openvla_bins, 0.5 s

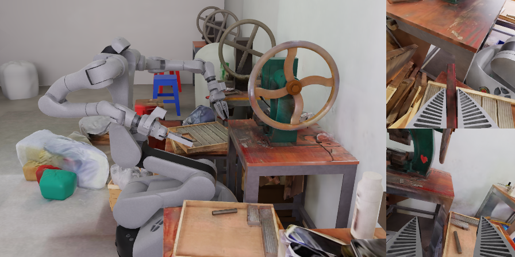R -13 63 1641, 92 38 4, 2 6 -100, 119. L 198 -72 2303, 33 93 -18, -83 19 -53, 20. Camera 915, 0 -94 -34

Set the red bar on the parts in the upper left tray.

128 128 128 128 128 128 254 122 158 165 128 128 128 29
